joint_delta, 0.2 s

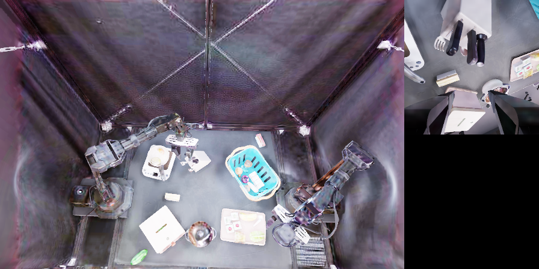R joints 42 -43 37 -2 61 2, -170 -273 271, -37 43 -82, -76 -65 -1, 62. L joints 37 14 -9 -26 92 -34, 155 96 219, -43 -16 -89, -27 -92 30, 43. Camera -232 11 1256, 44 1 -90, 3 -100 0

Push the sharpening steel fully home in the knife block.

R500500500500500500501 L505436557499508502520
